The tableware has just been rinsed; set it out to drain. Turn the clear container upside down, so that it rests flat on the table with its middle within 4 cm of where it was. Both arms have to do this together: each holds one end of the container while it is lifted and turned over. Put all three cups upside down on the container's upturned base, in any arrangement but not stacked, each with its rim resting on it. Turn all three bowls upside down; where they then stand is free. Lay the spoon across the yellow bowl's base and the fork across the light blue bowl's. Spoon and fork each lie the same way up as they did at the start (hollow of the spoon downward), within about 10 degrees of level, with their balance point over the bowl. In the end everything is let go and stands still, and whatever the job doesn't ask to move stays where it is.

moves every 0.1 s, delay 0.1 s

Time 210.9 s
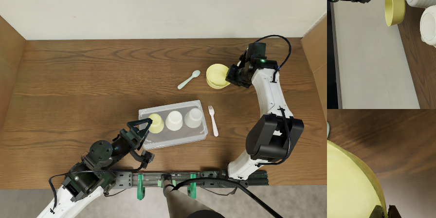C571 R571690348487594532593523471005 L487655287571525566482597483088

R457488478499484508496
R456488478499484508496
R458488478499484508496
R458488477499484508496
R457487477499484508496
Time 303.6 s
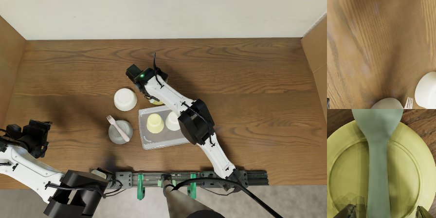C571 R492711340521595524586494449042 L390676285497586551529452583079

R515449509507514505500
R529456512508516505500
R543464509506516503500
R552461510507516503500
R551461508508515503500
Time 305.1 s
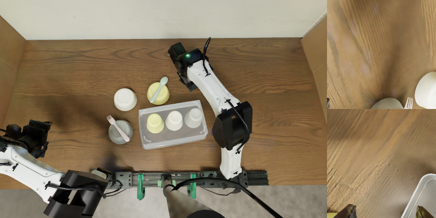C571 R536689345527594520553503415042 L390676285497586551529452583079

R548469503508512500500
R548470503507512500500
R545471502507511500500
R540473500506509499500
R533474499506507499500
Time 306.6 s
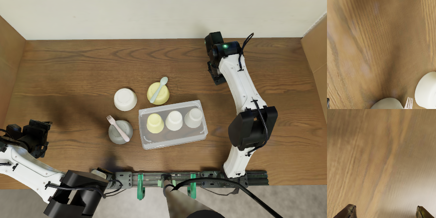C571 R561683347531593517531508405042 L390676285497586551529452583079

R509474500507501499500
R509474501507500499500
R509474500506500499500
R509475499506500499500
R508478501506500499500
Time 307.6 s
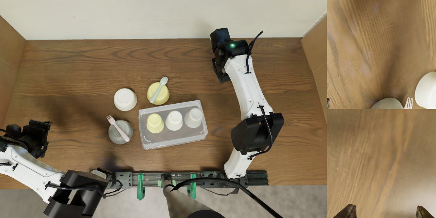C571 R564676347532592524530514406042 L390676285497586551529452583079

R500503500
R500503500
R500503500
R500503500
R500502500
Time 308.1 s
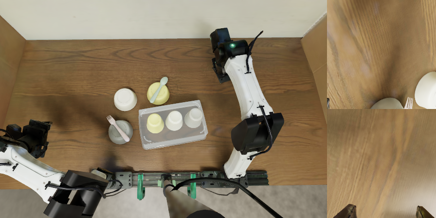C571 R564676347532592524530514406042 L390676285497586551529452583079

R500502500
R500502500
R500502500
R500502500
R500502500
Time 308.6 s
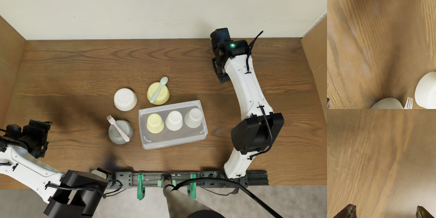C571 R564676347532592524530514406042 L390676285497586551529452583079

R500502500
R500502500
R499502500
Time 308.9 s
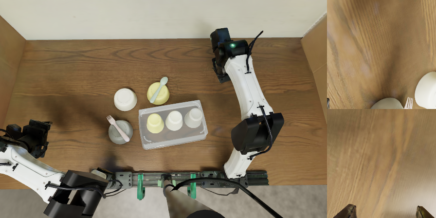C571 R564676347532592523530514406042 L390676285497586551529452583079

R499502500
hold
R499502500
R499502500
done
